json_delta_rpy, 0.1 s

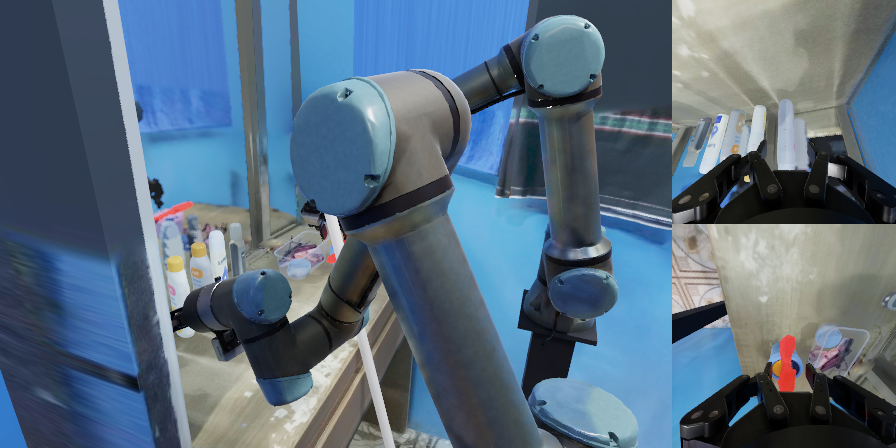R 527 -208 128, 0 -42 -91, 100 2 -1, 57. L 668 219 123, 83 -24 -50, 28 96 0, 67. Camera 92 791 645, 36 -84 -41, -92 -40 0

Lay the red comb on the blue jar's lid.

{"right": {"position": {"x": 0.0, "y": 0.1, "z": 5.1}}}
